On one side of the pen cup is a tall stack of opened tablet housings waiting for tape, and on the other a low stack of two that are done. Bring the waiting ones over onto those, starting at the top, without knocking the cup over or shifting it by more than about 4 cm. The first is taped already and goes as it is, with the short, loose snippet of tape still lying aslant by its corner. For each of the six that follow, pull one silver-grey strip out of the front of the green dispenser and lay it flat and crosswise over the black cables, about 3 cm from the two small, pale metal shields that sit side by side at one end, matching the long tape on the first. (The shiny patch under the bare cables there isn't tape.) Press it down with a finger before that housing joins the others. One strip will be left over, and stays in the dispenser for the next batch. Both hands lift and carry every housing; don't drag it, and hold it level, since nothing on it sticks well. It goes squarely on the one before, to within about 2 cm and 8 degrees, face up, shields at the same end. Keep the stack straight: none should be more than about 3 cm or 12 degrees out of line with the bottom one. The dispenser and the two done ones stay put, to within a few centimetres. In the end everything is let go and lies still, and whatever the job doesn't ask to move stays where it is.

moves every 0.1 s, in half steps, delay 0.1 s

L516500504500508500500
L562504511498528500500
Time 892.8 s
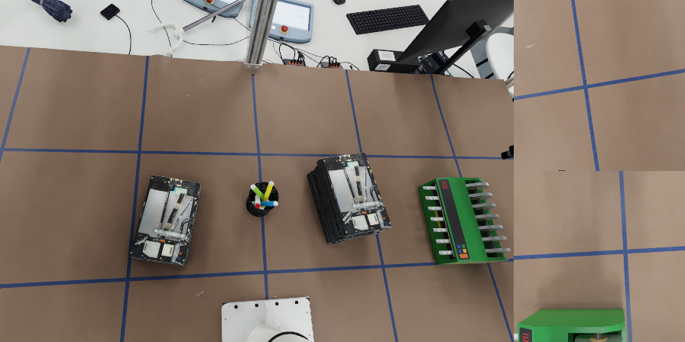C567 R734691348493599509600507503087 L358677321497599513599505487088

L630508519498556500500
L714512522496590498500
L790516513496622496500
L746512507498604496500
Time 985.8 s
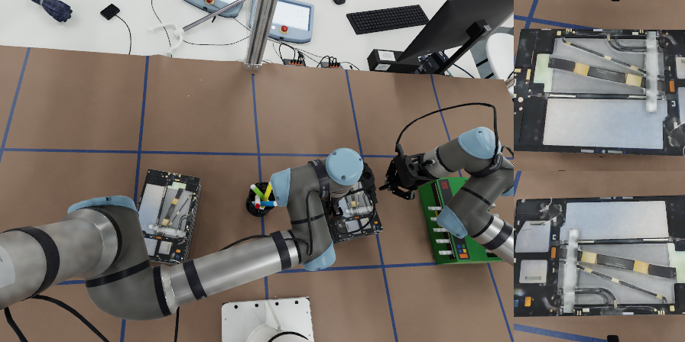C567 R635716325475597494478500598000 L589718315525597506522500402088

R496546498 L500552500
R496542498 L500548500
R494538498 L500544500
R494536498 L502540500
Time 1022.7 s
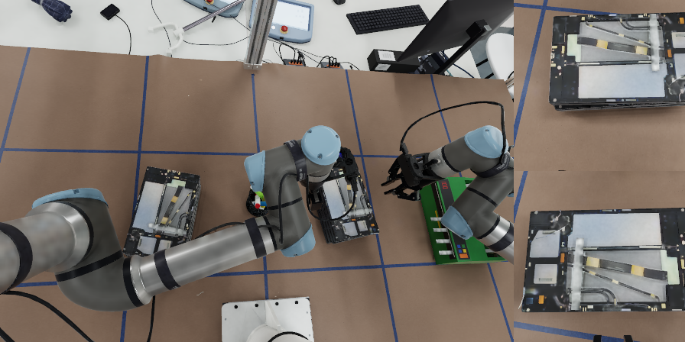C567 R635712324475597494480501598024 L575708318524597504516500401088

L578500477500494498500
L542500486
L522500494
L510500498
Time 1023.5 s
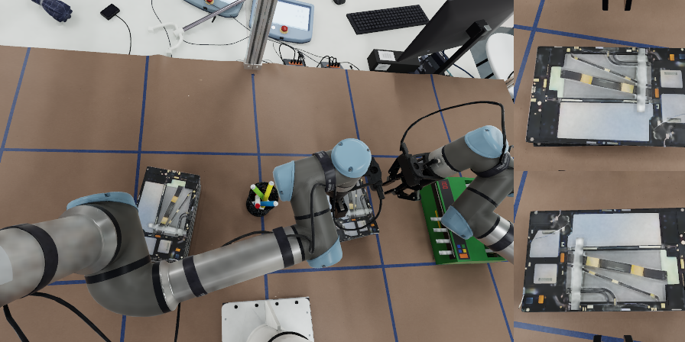C567 R635712324475597494480501598024 L588708315525597505520500402088

hold
hold
R500510500500500500475 L498512500
R498518500500500500475 L500524500
R498526500502500500475 L500536500
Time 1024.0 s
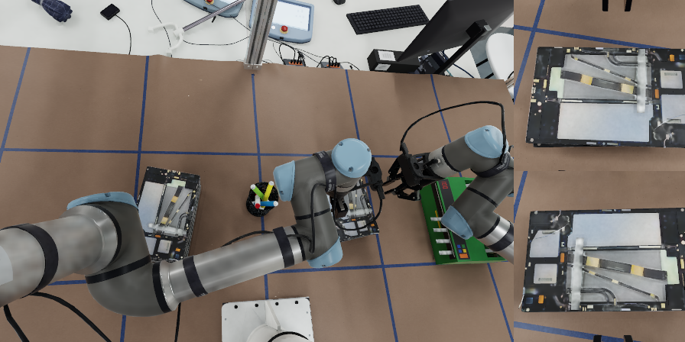C567 R635712324475597494480501598024 L588708315525597505520500402088

R496532500 L498546498
R496536500500500500490 L498550498
R496538500 L498552498
R496538500 L498552500
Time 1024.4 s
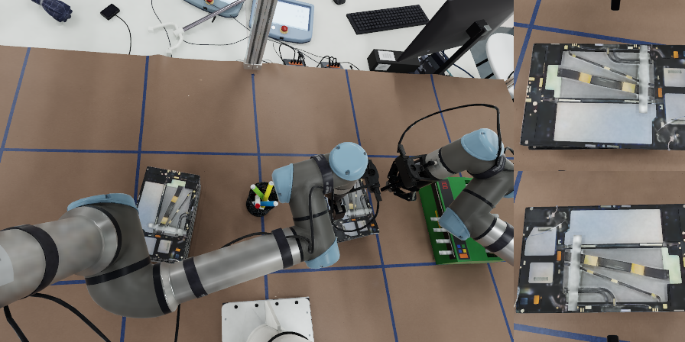C567 R635715324475597495480500598000 L589713315525597505519500402088

R496534500 L498548500
R496534500 L498548500
R496534500 L498550500
R496536500 L498550500
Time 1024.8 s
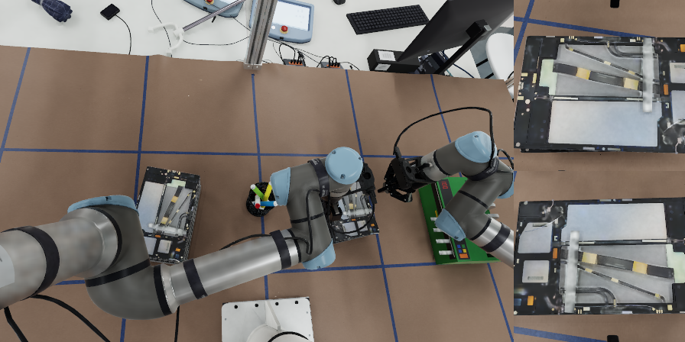C567 R635719324475597494480501598000 L589718315525597505519500402088

R494536498 L498552500
R494536498 L498552500
R494538498 L498554500
R496538498502500500500 L498554500
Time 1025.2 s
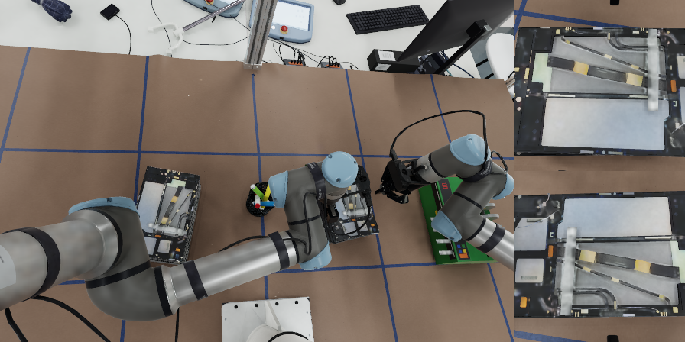C567 R635723324475597494480501598000 L589724315525597505519500402088

R496534500 L498548498
R494534498 L500544500
R492532498 L502540500
R486526496 L510530502
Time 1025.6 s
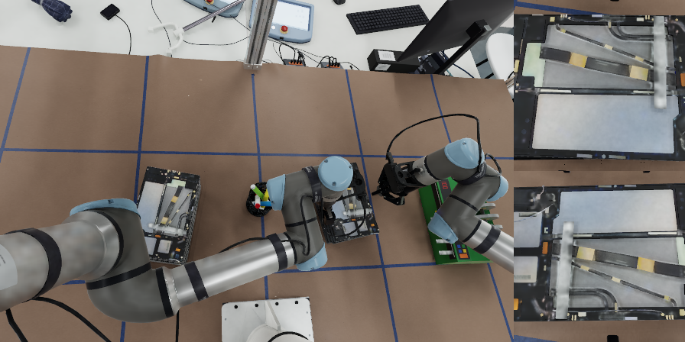C567 R634728324475597495480500598000 L589731315525597505520500402088

R482520496 L516520502
R482512496 L518510502
R484506496 L514504502
R488502496 L512500502
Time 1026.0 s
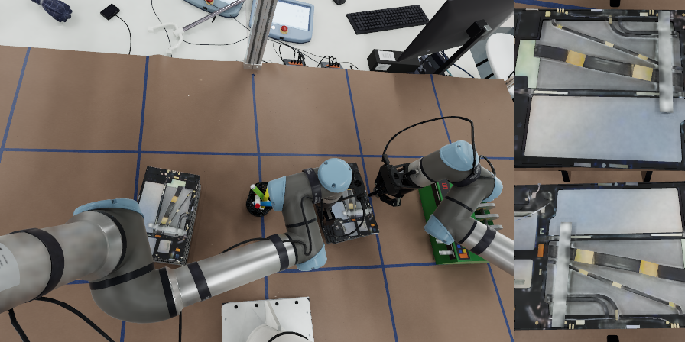C567 R633730324475597495480500598000 L590733315525597505520500402088

R490500496 L508498502
R492500496 L506498500
R492498498 L506498500
R490496498 L506496500
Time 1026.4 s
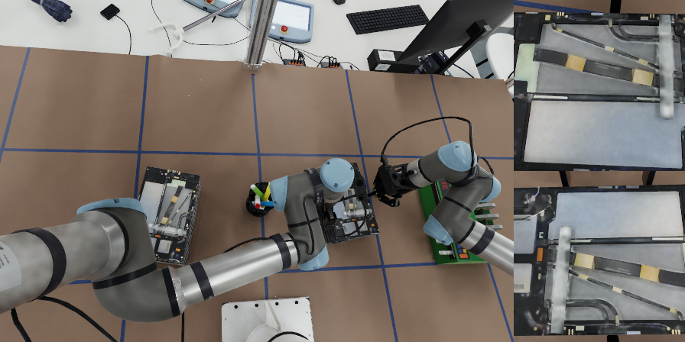C567 R632730324475597495480500598000 L591733315525597505520500402088

R490494498 L506496500
R490492498 L506492500
R488488498 L506488500
R488482498 L506482500
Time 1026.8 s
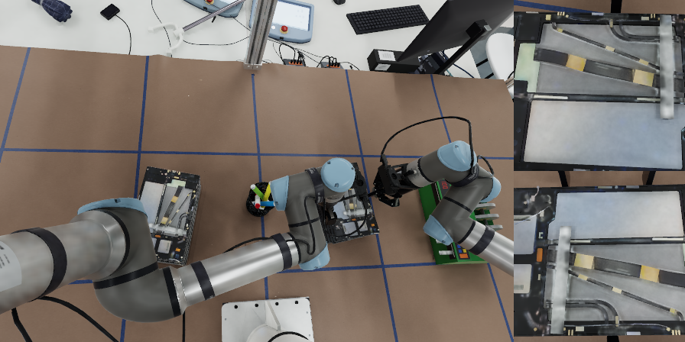C567 R632730324476597495481500598000 L592733316525597505520500402088

R488478498 L506478500
R482468496 L500466500
R478462496 L496458500
R462452492 L480448498
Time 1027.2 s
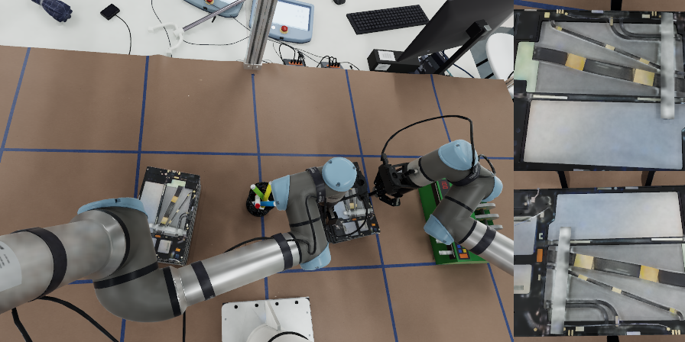C567 R632728324476597495481500598000 L591731315524597505520500402088

R448444487500500504500 L466440496500502496500
R428432485 L444430495502504496500
R412424483500504504500 L428422495502506498500
R396416479 L410414493502508498500
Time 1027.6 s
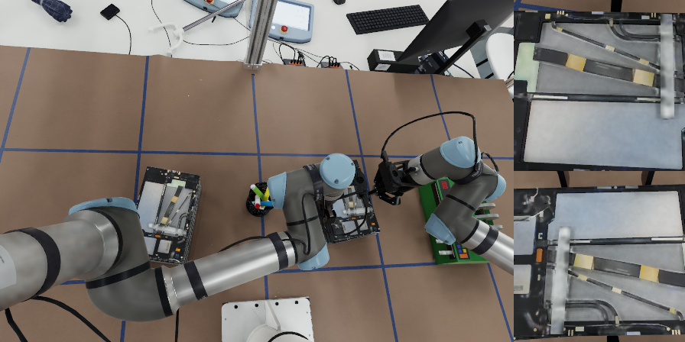C567 R628723323476597495481500598000 L587725315524597505519500402088

R386410477500506502500 L398408491500508498500
R378408475500506502500 L390404489500508498500
R372406473500506502500 L386404489500508498500
R370406471500506502500 L384404489500508498500
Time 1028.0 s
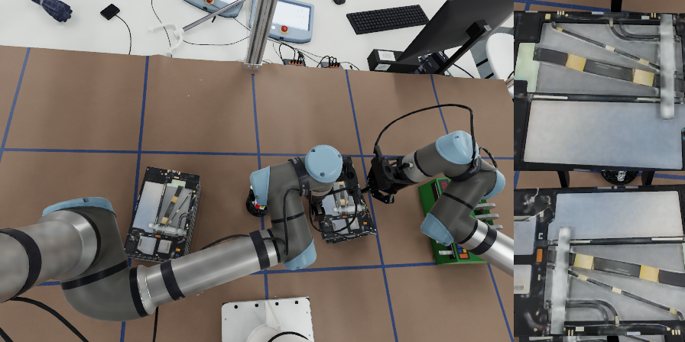C567 R616713321476597496484500599000 L575716314524597504517500401088

R368406471500506502500 L382404489500510498500
R368406471500506504500 L382404489500510498500
R366406471500506504500 L380404489500510498500
R374412471500506504500 L388410489500508498500
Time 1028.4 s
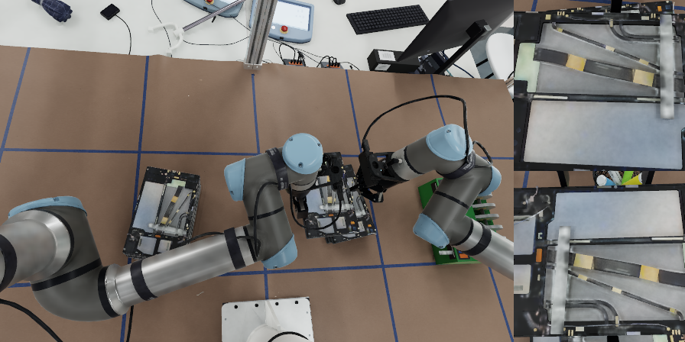C567 R602702318476597497488500599000 L561705313524597503513500401088

R382418473500506504500 L396418489500508498500
R400432475 L414430489500506498500
R416442479 L430442491502506498500
R438458483 L454458493
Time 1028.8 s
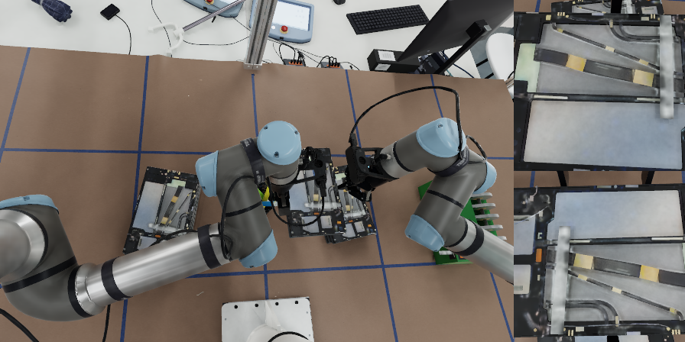C567 R589693316475597498491500600000 L548696312525597502510500401088

R458472488 L472472496
R472482490 L486482498
R480488492 L496488498
R484492492 L500490500
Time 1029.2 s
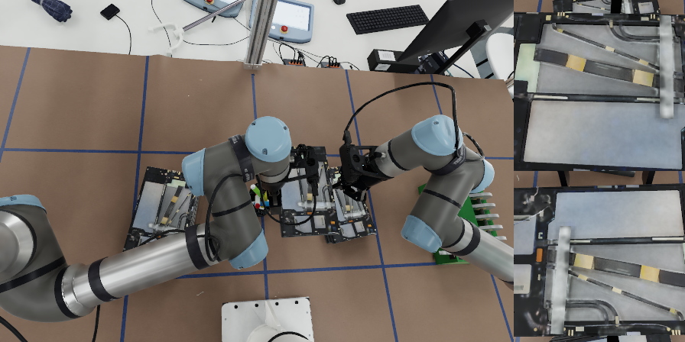C567 R584690315475597498492500600000 L543692311525597502509500400088

R486492492 L502492500
R486492492 L502492500
R488492492 L504492500
R476494492 L492494498
R464498490500500502500 L480496496
R452500487 L468498496500502498500
R446502485 L462500496
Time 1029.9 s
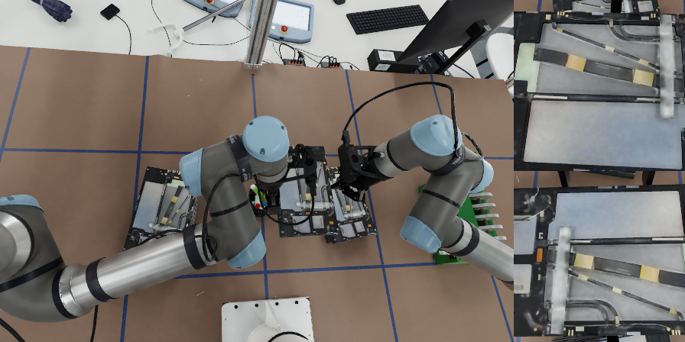C567 R583690315475597498492500600000 L541693311524597502509500400088

R444504485500502502500 L460500496500504496500
R442504485 L458500496
R440504483 L458500496500506496500
R444504485500502502500 L460498496
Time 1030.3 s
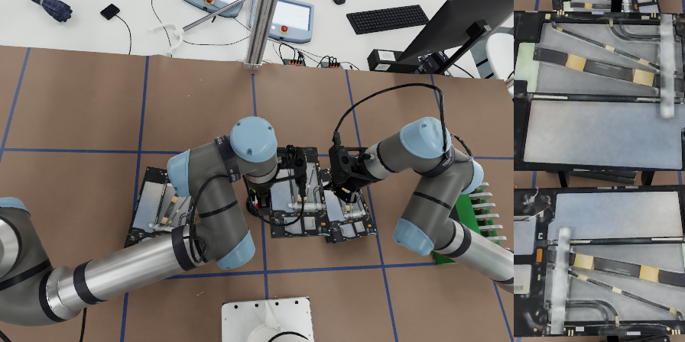C567 R577690314475597499493499600000 L535694310525597502508500400088

R444504485 L460498496
R444504485 L460498496
R442504485498502502500 L460498496500504498500
R442504483 L458498496
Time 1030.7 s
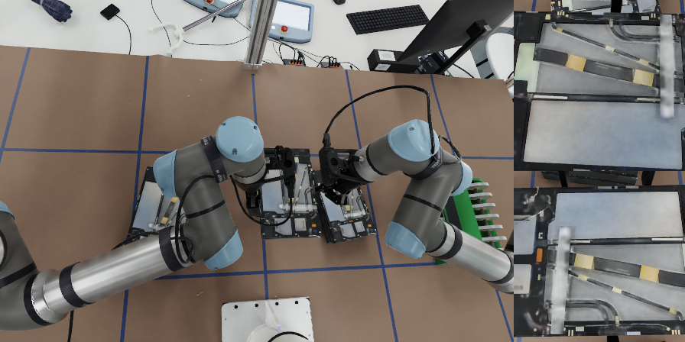C567 R571691313475597499494499600000 L530695310525597501506499400088

R442504483498502502500 L458498496502504498500
R440504483 L458498496
R440504483500502502500 L458500496502506498500
R444502485 L460498496
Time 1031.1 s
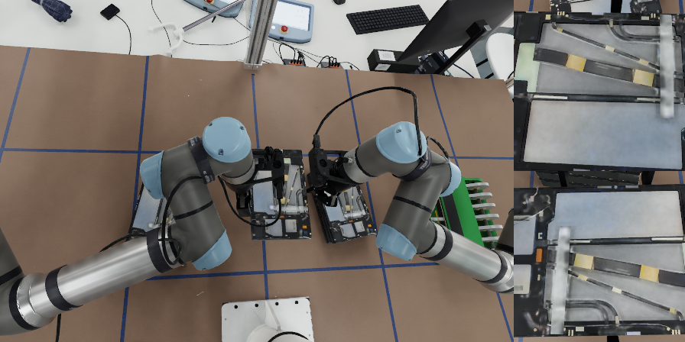C567 R566692312475597499496500600000 L525695309525597501505500400088

R444502483 L460498496
R444502485500502504500 L460498496
R442502485 L460500496500504496500
R442504485500502504500 L458500496
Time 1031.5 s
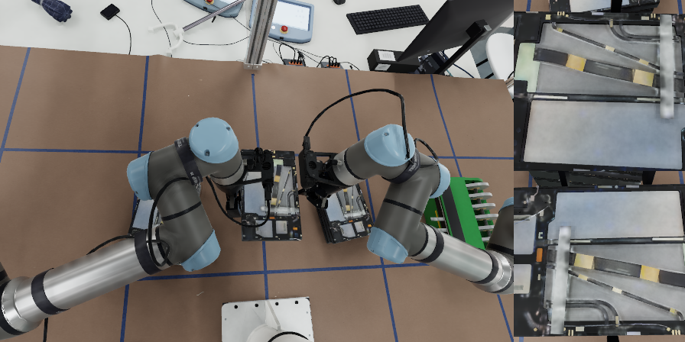C567 R561693311475597500497500600000 L519696309524597501504500400088

R440504485 L458500496500504498500
R440504483500502502500 L458500496
R440504483 L458500496500506498500
R442502483 L460500496
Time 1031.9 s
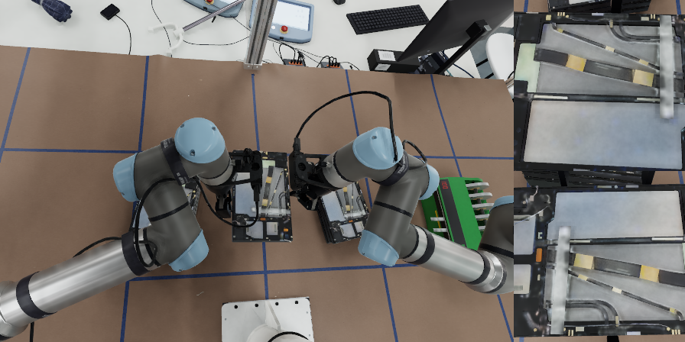C567 R555694310475597500498499600000 L514697308525597500503499400088

R442502483498502502500 L460500496502506496500
R442502483 L460498496
R442502483500502502500 L460498494
R442502483 L460498494
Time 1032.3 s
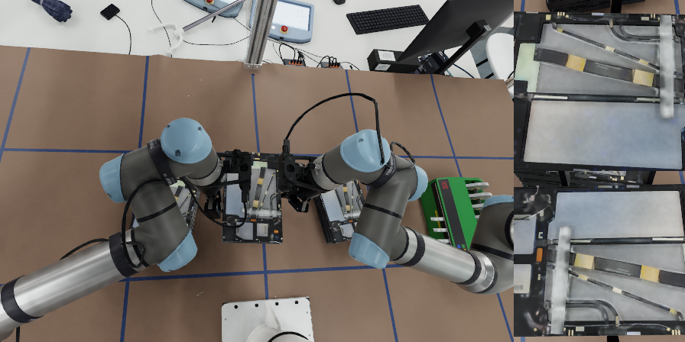C567 R550695309475597500500500600000 L508698308525597500501500400088

R442504483500502502500 L460500494500504498500
R440504483 L460500496
R442502485500502504500 L462500496
R442502485 L462500496500504498500
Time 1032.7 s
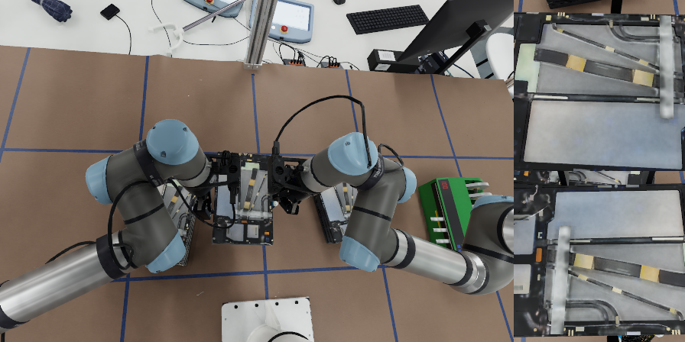C567 R544696307476597501501499600000 L502699307525597500500500400088

R442502483500502504500 L460500496
R440502483 L460500496500506498500
R440502483498502504500 L458500496500506498500
R438502483 L458500496502506498500
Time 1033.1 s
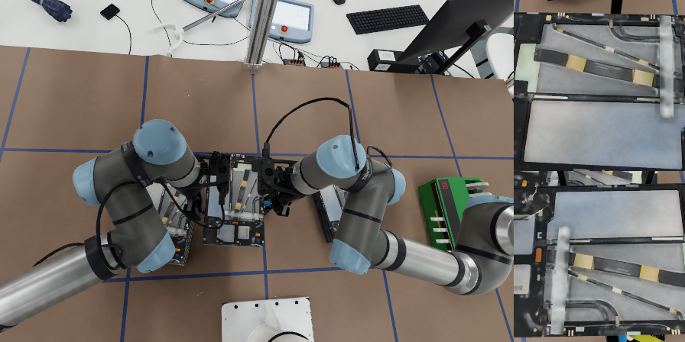C567 R539697307476597501502499600000 L497700307525597499499499400088

R438502483498502504500 L458500496
R442502483 L460500494
R442502483 L462500494500504496500
R442502483500502502500 L462500494
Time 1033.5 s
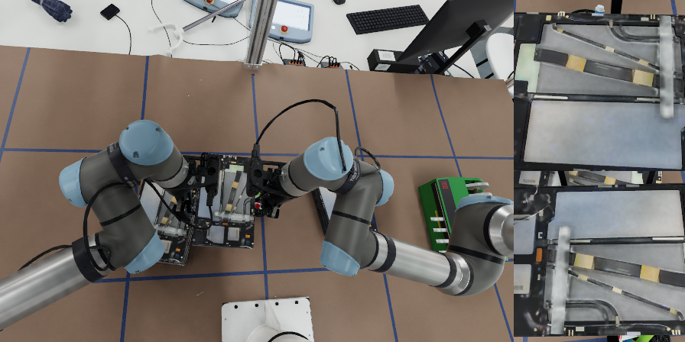C567 R533698305475597501504500600000 L491701306524597499497500400088

R440502483 L460500494500504496500
R440502483500502502500 L460500496
R438502483 L460500496500506498500
R438502483498502504500 L460500496
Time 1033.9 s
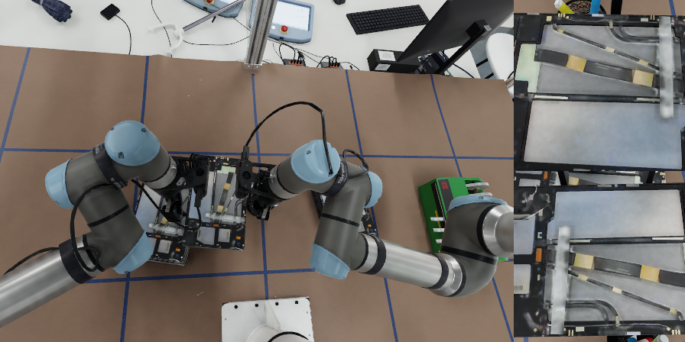C567 R527699304476597501505500600000 L486702306525597498496499400088

R442502483 L462500496
R442500483 L462500494
R440500483498502504500 L462500494500504498500
R440502483 L460500494
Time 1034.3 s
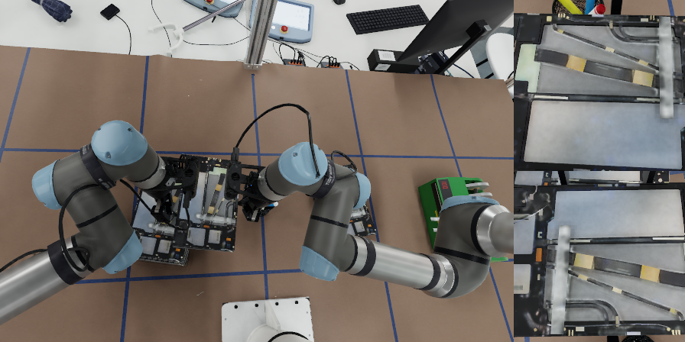C567 R521701303476597501506500600000 L480703305525597498494499400088

R438502483498502504500 L460502494498506498500
R438502483 L460502494
R438502483498502504500 L460502494498506498500
R440500485 L462502494
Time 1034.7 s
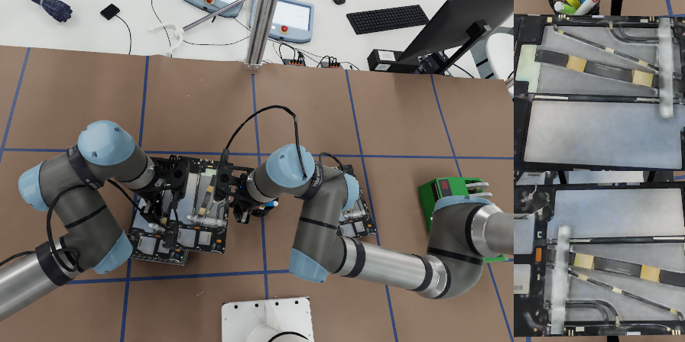C567 R516702302476597501507501600000 L475704305524597497493498400088

R440500485500502504500 L462504494
R440500485 L462504494
R440502485500502504500 L462504494500504496500
R440502485 L462506494
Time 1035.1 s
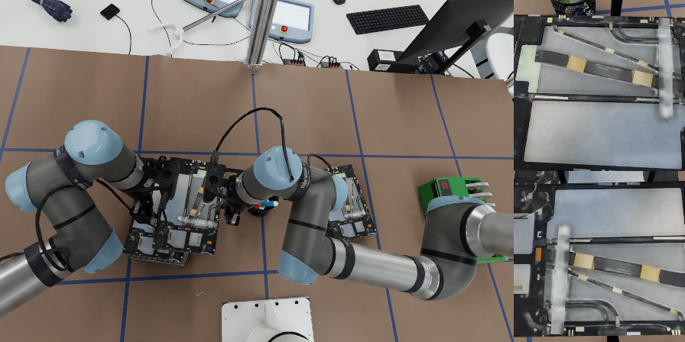C567 R511703301476597501509501600000 L469705304524597496492498400088

R438502485498502504500 L462506494500506496500
R438502485 L460506494500506498500
R440500485498502504500 L462506494
R442502485 L464506494
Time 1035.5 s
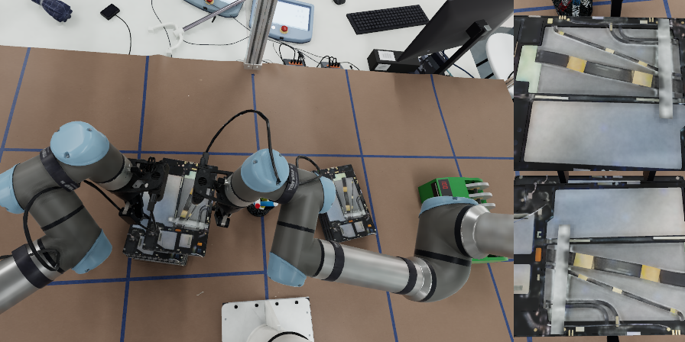C567 R504705300476597500510502599000 L463707304524597496490498400088

R442504485500502504500 L464510494
R442506485 L464512494
R440508485 L464514494498504498500
R440508485500502504500 L464514494
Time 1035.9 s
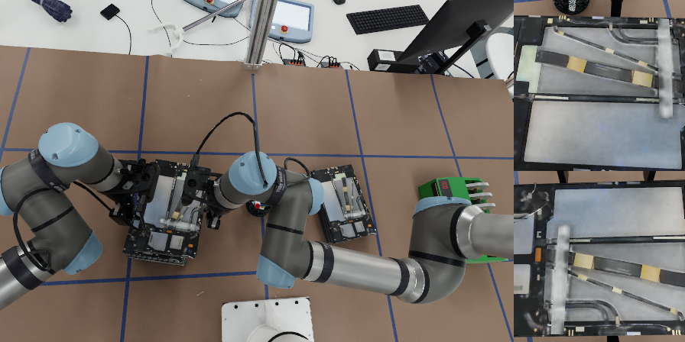C567 R500707299476597501511502599000 L459708303524597495490498401088

R440508485 L462514494
R444506485 L468512494
R456508488 L478514494
R468512490 L488518496
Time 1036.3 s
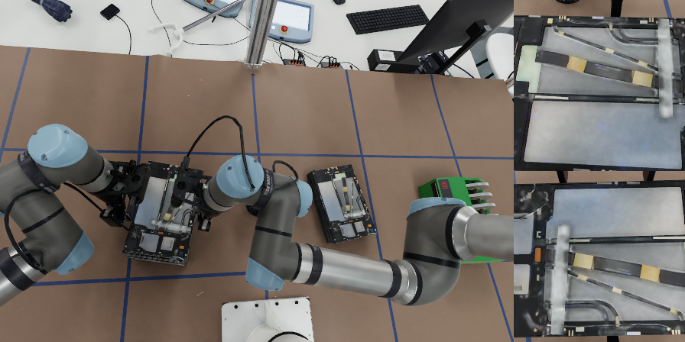C567 R494709298476597501512502599000 L453711303524597494489497401088

R476512490 L494518496
R484510492 L498516498
R488508492 L498514498
R492506492 L498512498
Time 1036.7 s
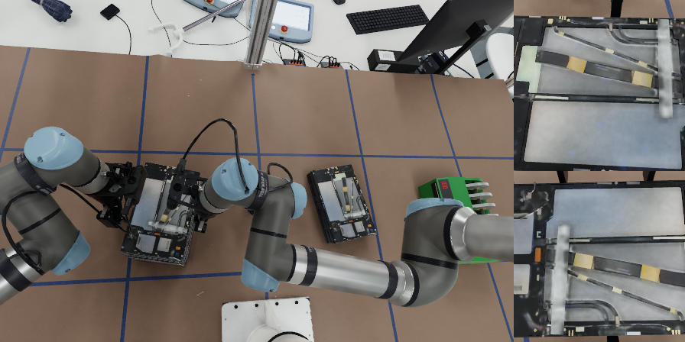C567 R493711298475597501512502599000 L452713303524597494489497401088

R498506492 L494510500
R506508490 L490508500
R510506490 L486506500
R516502490 L482504500
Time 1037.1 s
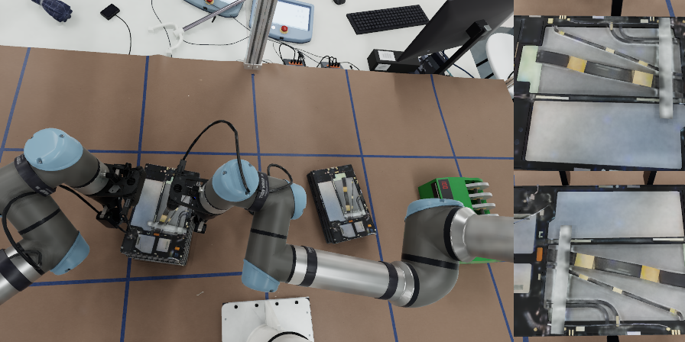C567 R493712298474597501512502599000 L451714303525597494488497401088

R518494492 L478494502
R516486492 L478484502
R516460494502500500500 L480458502502500500500
R514438496 L482434502504500500500
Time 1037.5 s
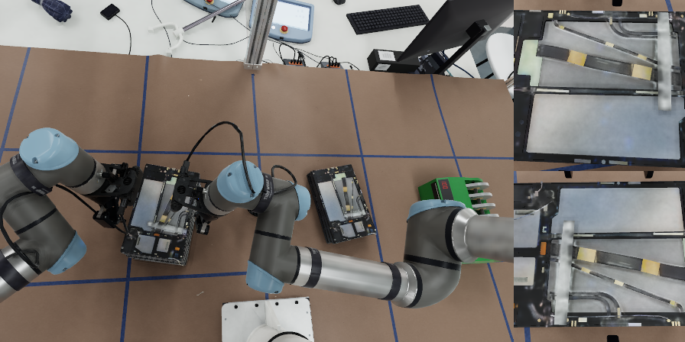C567 R494711297474597501512502599000 L449714303525597494488497401088

R532418500500516500524 L506410504
R550406505496532500524 L528394506506500498500
R578400511492546500524 L562382509
R600398513488556500524 L588374513
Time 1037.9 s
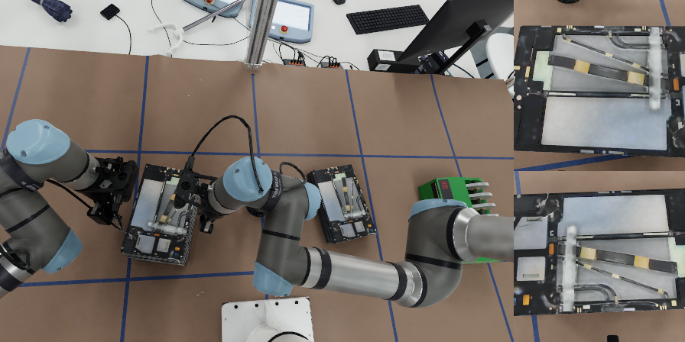C567 R498702297474597502517502598007 L450705303525597496488499401088

R616398515486560500510 L608370513
R628398515484562502500 L620368515
R634400517484564502500 L628370515
R636402517484564502500 L630370515
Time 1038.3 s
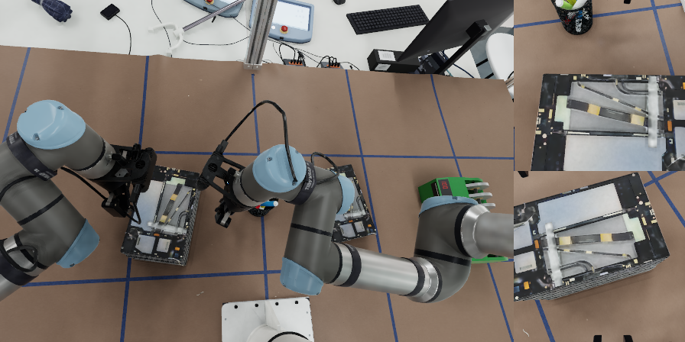C567 R510690299475597503540508591024 L462690305526597497488500401088

R604426513488548502500 L600402511
R572450509492532502500 L566432507
R542472504494518500500 L536460504
R522486502498510500500 L516478502
